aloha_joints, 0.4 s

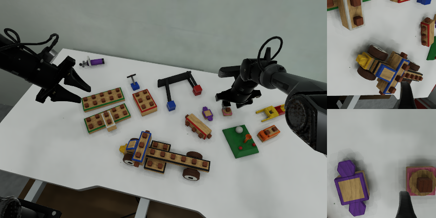R joints 15 143 -105 1 47 -6, 489 -171 59, 17 5 -98, 31 -95 0, 46. L joints 22 95 -56 -45 64 11, 312 263 226, 19 -62 -76, 47 -63 62, 38. Camera 21 -22 643, 56 12 -82, 21 -98 0
[0.382, 1.661, -0.975, -0.792, 1.125, 0.197, 0.38, 0.262, 2.490, -1.840, 0.025, 0.814, -0.102, 0.46]

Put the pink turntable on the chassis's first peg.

[0.382, 1.661, -0.975, -0.792, 1.125, 0.197, 0.37, 0.262, 2.493, -1.835, 0.025, 0.814, -0.101, 0.47]
